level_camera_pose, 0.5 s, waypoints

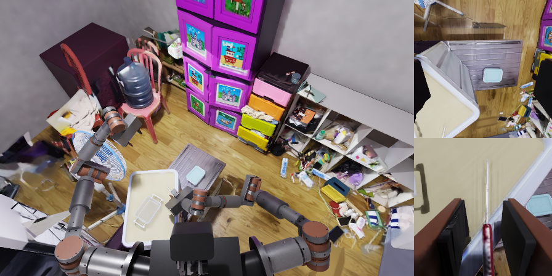R -171 1154 396, -46 74 49, 73 0 68, 23. L -377 996 647, 6 98 20, 53 -20 82, 71. Camera 1548, 0 84 54, 100 0 0
R457788349454574549573500568023 L406749412506598520553480582071

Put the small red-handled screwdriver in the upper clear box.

R457791349455574549574500568023 L406749412506598520553480582072
